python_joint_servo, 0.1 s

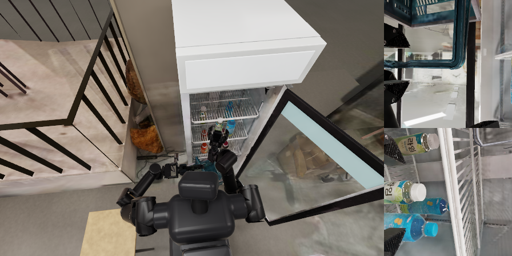R joints -12 -2 14 -141 -30 66 -62, 528 -204 471, 90 -35 -24, -36 -93 0, 62. L joints -22 36 -44 -91 116 55 -16, 312 -65 312, -2 -100 0, 1 0 100, 12. Camera -112 27 1444, 56 -4 -83, -10 -100 -2
right.servo_j([-0.201, -0.035, 0.246, -2.453, -0.528, 1.145, -1.076])
right.gripper.move(0.062)
left.servo_j([-0.382, 0.637, -0.764, -1.581, 2.018, 0.968, -0.282])
left.gripper.move(0.012)

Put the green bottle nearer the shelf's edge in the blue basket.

right.servo_j([-0.238, -0.052, 0.235, -2.373, -0.520, 1.098, -1.037])
right.gripper.move(0.061)
left.gripper.move(0.000)
